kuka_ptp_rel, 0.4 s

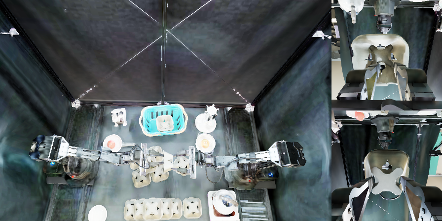R joints -1 -18 57 -1 -39 2, -5 -57 249, -1 100 -3, -100 -1 1, 51. L joints 1 -5 46 -2 -42 1, 7 -5 254, 2 -100 2, 100 2 0, 23. Camera -223 -3 1254, 44 -1 -90, 2 -100 2

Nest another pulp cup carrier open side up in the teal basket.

R: PTP_REL {A1 -0.13, A2 -0.19, A3 0.05, A4 -0.17, A5 0.16, A6 0.14}
R: GRIP(21.2)
L: PTP_REL {A1 0.19, A2 1.94, A3 -2.53, A4 0.24, A5 0.63, A6 -0.19}
L: GRIP(22.1)
